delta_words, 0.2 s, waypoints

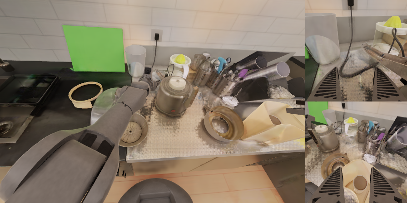R 585 304 266, -34 71 62, 87 0 49, 83. L 26 496 606, 17 50 85, 98 0 -20, 103. Camera 563, 6 76 64, 100 -7 0

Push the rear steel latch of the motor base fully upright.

R right 0 tipaway 0 open 2 L left 1 down 1 tipaway 0 open 2
